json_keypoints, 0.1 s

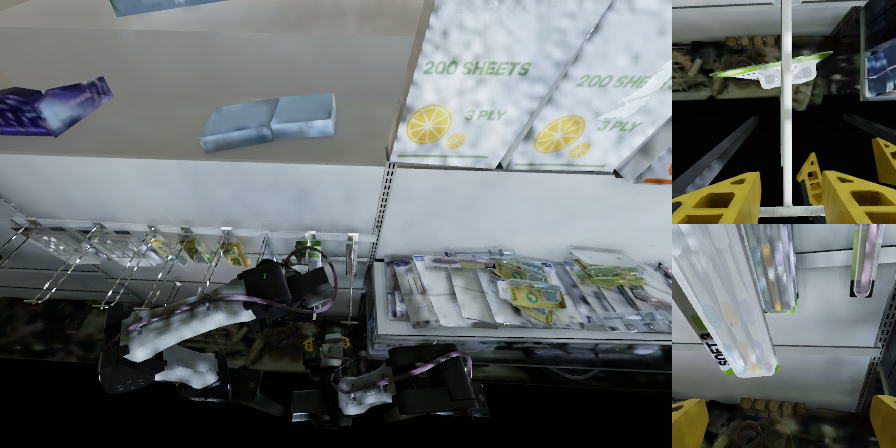R 114 26 64, 92 19 -34, 16 -98 -11, 79. L 150 99 222, 32 -1 -95, -1 -100 0, 29. Camera -99 -8 882, 62 2 -79, 5 -100 1
{"right": {"points": [3.5, 3.6, 104.6, 106.1, 74.9, 69.6, 122.2, -22.1, 58.8]}, "left": {"points": [111.6, 99.6, 335.4, 150.1, 74.1, 222.0, 150.8, 123.1, 221.7]}}

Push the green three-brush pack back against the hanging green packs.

{"right": {"points": [-1.7, -33.6, 124.6, 99.4, 37.4, 84.7, 112.5, -59.6, 68.6]}, "left": {"points": [115.0, 99.8, 323.3, 156.1, 76.8, 210.3, 156.2, 125.6, 210.9]}}
